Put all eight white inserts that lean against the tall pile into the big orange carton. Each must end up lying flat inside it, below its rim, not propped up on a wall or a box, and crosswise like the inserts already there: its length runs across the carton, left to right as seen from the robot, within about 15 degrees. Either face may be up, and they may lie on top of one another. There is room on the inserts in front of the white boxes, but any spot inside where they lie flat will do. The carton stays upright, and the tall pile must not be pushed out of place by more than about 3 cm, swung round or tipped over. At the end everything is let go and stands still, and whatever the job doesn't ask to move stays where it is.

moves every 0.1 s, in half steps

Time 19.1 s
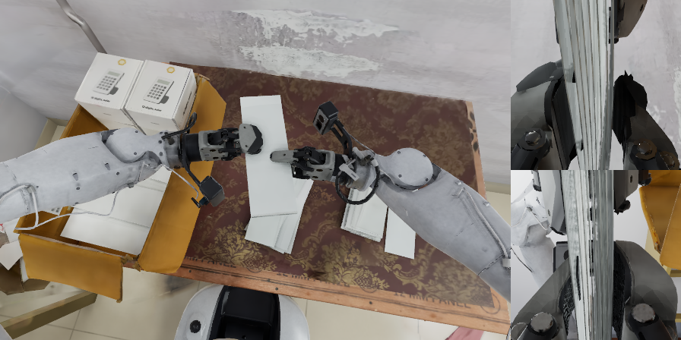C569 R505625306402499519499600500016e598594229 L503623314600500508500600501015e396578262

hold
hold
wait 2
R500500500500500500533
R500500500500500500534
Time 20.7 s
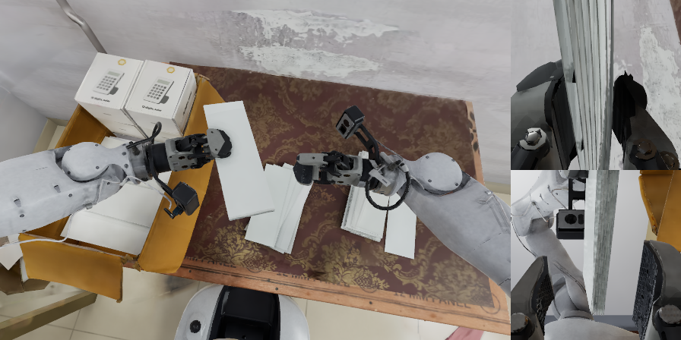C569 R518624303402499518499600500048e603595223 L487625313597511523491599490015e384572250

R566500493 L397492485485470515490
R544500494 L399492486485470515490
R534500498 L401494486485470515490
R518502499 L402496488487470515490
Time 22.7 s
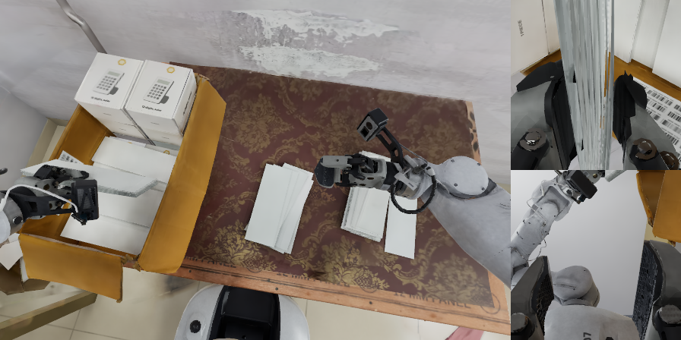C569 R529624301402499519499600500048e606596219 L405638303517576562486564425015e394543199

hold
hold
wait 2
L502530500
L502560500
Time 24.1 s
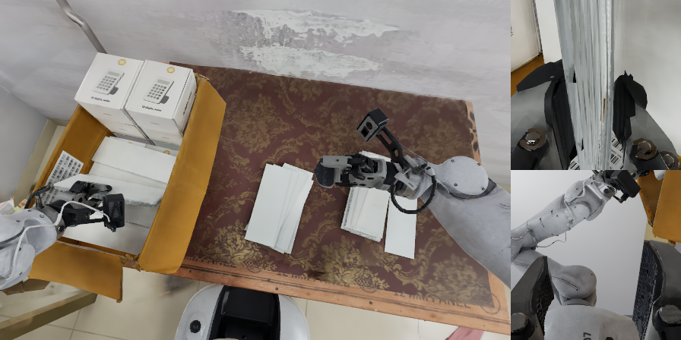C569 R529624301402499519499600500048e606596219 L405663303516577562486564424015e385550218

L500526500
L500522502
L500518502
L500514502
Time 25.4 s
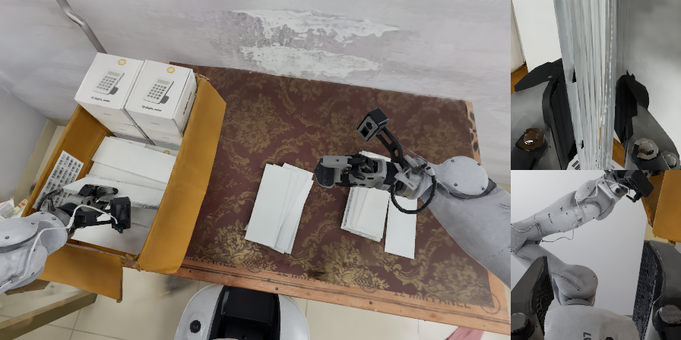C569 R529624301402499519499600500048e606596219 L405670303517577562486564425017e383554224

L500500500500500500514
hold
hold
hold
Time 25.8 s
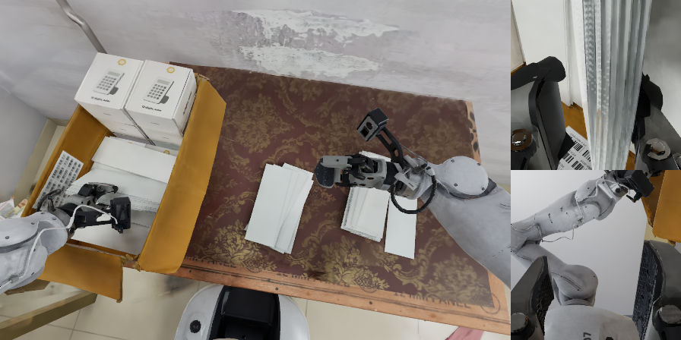C569 R529624301402499519499600500048e606596219 L405670303517577562486564425032e383554224

hold
L498502496496500500513
L496506494492500502513
L494508490488500503515
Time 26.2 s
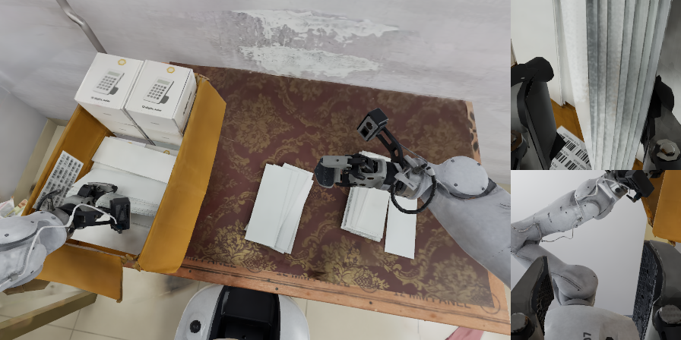C569 R529624301402499519499600500048e606596219 L405671302516580558486560422045e383553224

L497510484484502503508
L497512482484502505513
L495512482484502505509
L497514480480502505511
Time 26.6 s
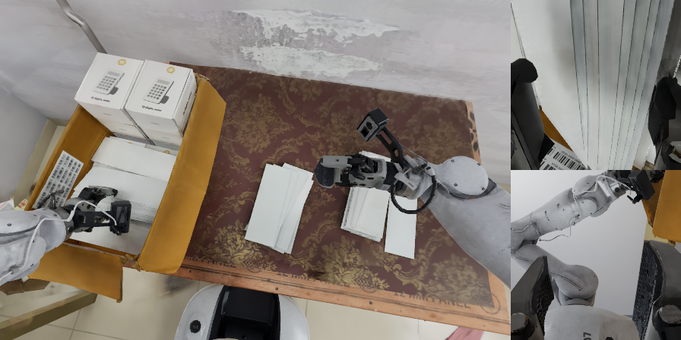C569 R529624301402499519499600500048e606596219 L404674298514587547483549415060e386552226

L497514480478500505507
L497510482480502505508
L497508482482502503505
L498462492494500502500
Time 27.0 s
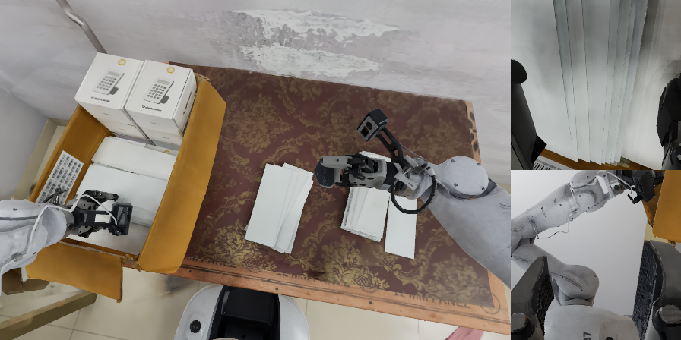C569 R529624301402499519499600500048e606596219 L403676294512593535481537409068e389551228

L502418504504500500500
L502394510510500498500
L502396508510500498500
L500396506510500498500
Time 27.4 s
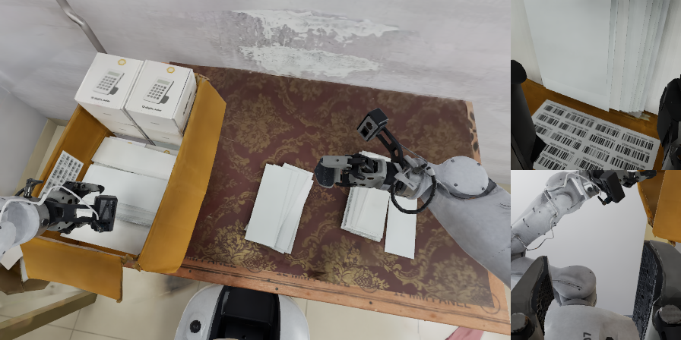C569 R529624301402499519499600500048e606596219 L403658294513592538482540410069e396543214

L502396508510500498500
L500436508508498500500
L498476506
hold
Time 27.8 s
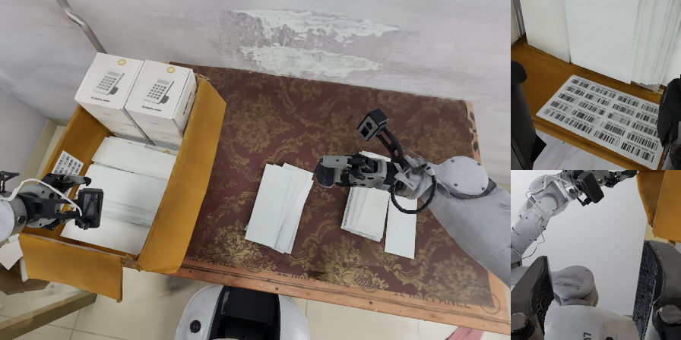C569 R529624301402499519499600500048e606596219 L403645295513590542482544412069e400540205

hold
hold
hold
hold
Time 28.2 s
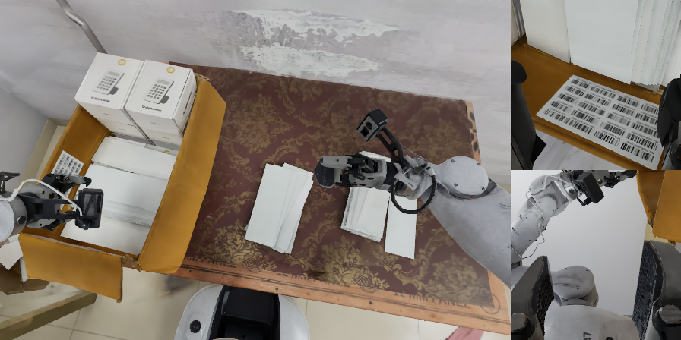C569 R529624301402499519499600500048e606596219 L403645295513590542482544412069e400540205

hold
hold
hold
hold
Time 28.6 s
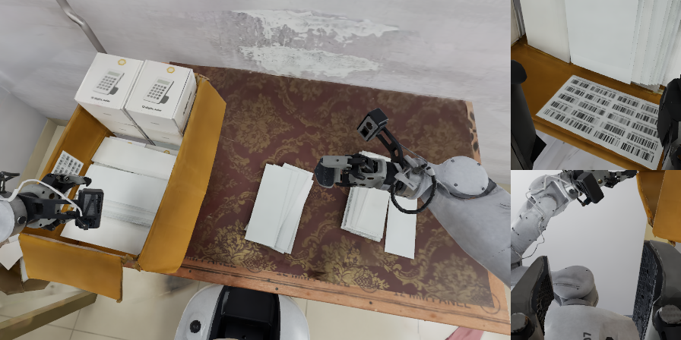C569 R529624301402499519499600500048e606596219 L403645295513590542482544412069e400540205

hold
hold
hold
hold
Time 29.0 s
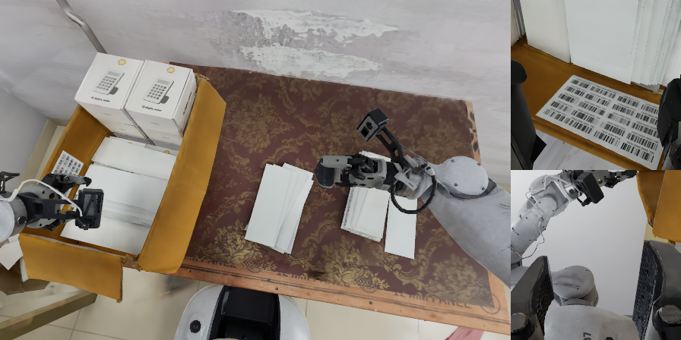C569 R529624301402499519499600500048e606596219 L403645295513590542482544412069e400540205

done
